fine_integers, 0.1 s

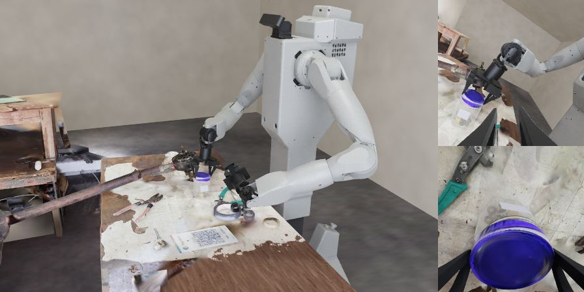R 443 -93 111, 15 5 -99, 97 19 16, 86. L 411 173 255, 0 -98 20, -86 10 50, 24. Camera 1023 1692 948, -33 -88 -34, -94 35 0
44275,-9279,11118,19384,23543,2057,8634,41060,17325,25479,12340,-7048,8669,2390

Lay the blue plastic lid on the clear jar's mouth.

44827,-9346,10595,19547,23734,1858,7998,41073,17313,25470,12346,-7048,8670,2548
